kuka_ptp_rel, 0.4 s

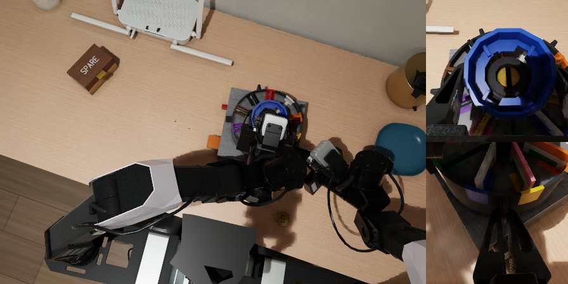R joints 21 91 -27 -34 31 -24, 299 -130 97, 46 74 -50, 85 -53 0, 6. L joints -65 123 -89 0 59 -29, 346 -48 148, 90 -2 -44, -4 -100 -2, 79. Camera 99 21 929, 22 5 -98, 21 -98 0

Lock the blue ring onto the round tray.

R: GRIP(0.0)
L: PTP_REL {A1 0.20, A2 -0.05, A3 1.55, A4 -2.87, A5 0.33, A6 1.08}
L: GRIP(38.1)
